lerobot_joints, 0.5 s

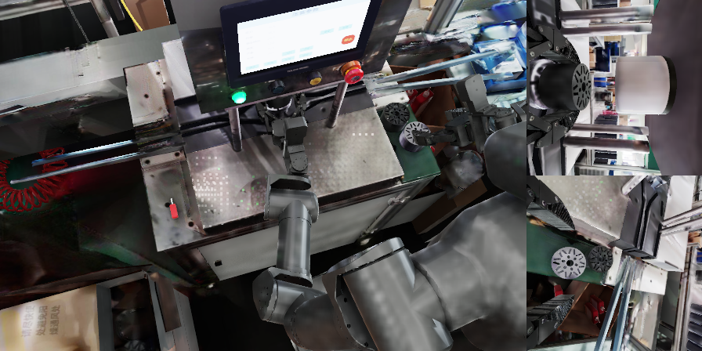R joints 13 -62 18 -138 -84 33 -53, 350 -220 459, 60 9 -79, 13 -99 -1, 105. L joints -10 20 -34 -80 20 -15 17, 587 114 499, 98 -21 0, -21 -98 0, 74. Camera 28 394 1423, 35 -15 -93, -40 -92 0
{"right_j1.pos": 12.9, "right_j2.pos": -62.5, "right_j3.pos": 18.4, "right_j4.pos": -138.0, "right_j5.pos": -84.3, "right_j6.pos": 33.4, "right_j7.pos": -52.6, "right_grip.pos": 100, "left_j1.pos": -10.2, "left_j2.pos": 20.0, "left_j3.pos": -33.8, "left_j4.pos": -80.4, "left_j5.pos": 19.7, "left_j6.pos": -15.3, "left_j7.pos": 16.6, "left_grip.pos": 70}

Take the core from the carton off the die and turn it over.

{"right_j1.pos": 12.9, "right_j2.pos": -62.5, "right_j3.pos": 18.4, "right_j4.pos": -138.0, "right_j5.pos": -84.3, "right_j6.pos": 33.4, "right_j7.pos": -52.6, "right_grip.pos": 100, "left_j1.pos": 0.3, "left_j2.pos": 27.3, "left_j3.pos": -33.2, "left_j4.pos": -95.4, "left_j5.pos": 18.2, "left_j6.pos": -14.7, "left_j7.pos": 21.7, "left_grip.pos": 57}
